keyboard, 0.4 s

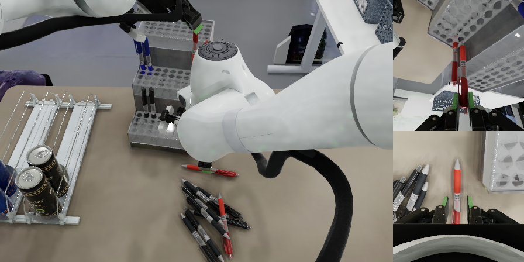R 44 688 480, -1 100 0, 17 0 99, 29. L 7 426 671, 48 81 32, -58 3 81, 15. Camera 719, 2 76 65, 100 -2 0

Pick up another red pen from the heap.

R> f9 x1 L> d1 f7 x15
